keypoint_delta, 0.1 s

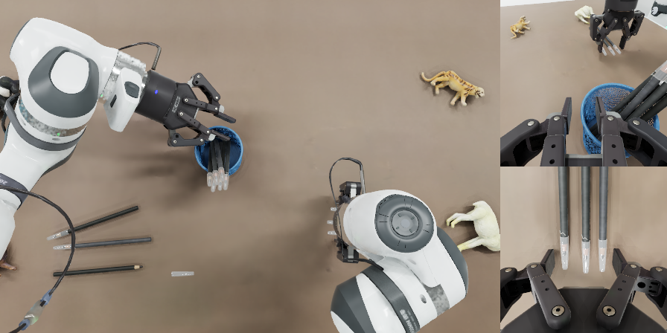R 184 869 -2, 0 100 1, -7 1 -100, 72. L -38 779 165, 83 47 -29, -32 -1 -95, 31. Camera 883, 1 99 12, 100 -1 0

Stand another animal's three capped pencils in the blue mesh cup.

R500499499501500495502500504 L500500500501500504498500496
